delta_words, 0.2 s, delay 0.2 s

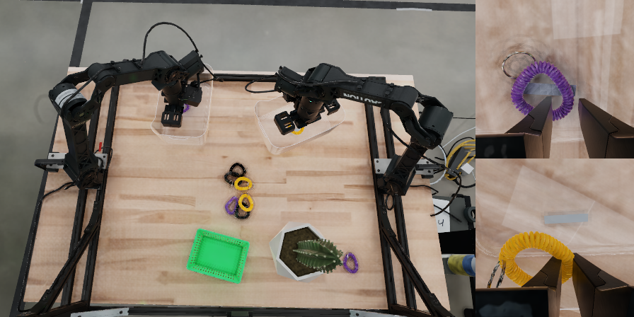R 212 891 381, 2 100 -2, 91 -1 42, 7. L -185 955 460, -2 100 -2, -8 -2 -100, 19. Camera 981, 1 96 29, 100 -1 0

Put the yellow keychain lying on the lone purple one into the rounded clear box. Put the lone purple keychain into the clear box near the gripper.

R left 1 down 64 away 3 close 7 L right 2 up 74 away 1 tipaway 0 close 1
